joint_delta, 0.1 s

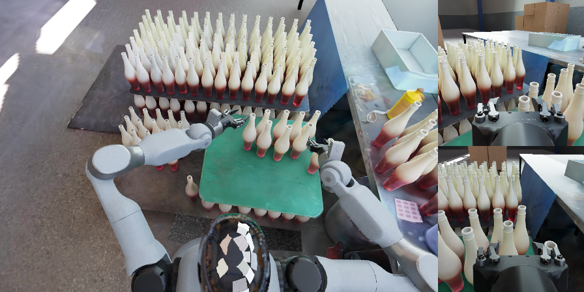R joints -148 0 120 121 114 -28 46, 555 -421 595, 86 -14 -48, -16 -99 0, 61. L joints 126 64 -84 -91 -120 -2 -8, 685 -98 615, 68 -65 -33, -69 -72 0, 61. Camera -83 37 1473, 56 -2 -83, -1 -100 2

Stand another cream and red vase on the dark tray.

R509459509467535479536499 L514506489505507508494501
